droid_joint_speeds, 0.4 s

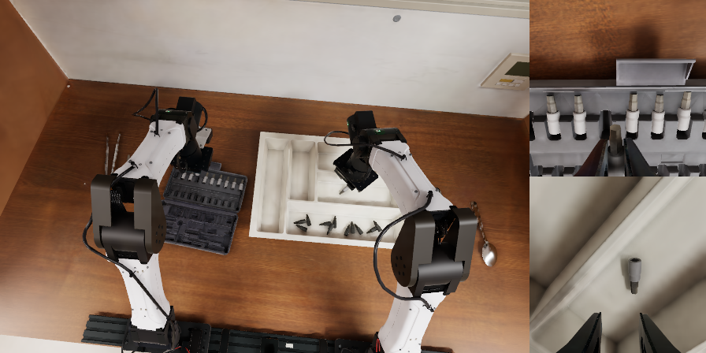R joints 11 122 99 -60 1 57, 432 -171 77, 10 0 -99, -72 -69 -8, 24. L joints -1 122 98 -61 0 5, 427 250 66, 6 -1 -100, -9 -100 1, 11. Camera 58 35 845, 43 3 -90, 10 -99 2

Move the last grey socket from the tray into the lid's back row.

[-0.01, 0.01, -0.01, 0.01, -0.01, -0.02, 0.75, 0.02, 0.00, -0.04, 0.04, 0.00, 0.02, 0.95]
